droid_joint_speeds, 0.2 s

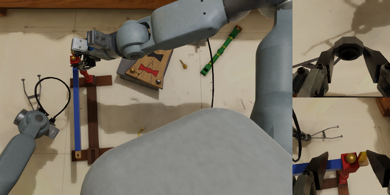R joints 23 59 -84 102 81 -16 11, 497 113 360, 38 65 -66, 90 -43 9, 59. L joints 41 -37 32 -85 71 -2 52, 440 388 81, 37 24 -90, -57 82 -2, 40. Camera 93 13 1203, 20 -9 -98, -41 -91 0

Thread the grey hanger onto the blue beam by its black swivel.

[-0.08, -0.06, -0.17, 0.24, -0.47, 0.24, 0.19, 0.11, 0.10, 0.32, -0.24, -0.47, -0.59, 0.08, 0.21, 1.00]
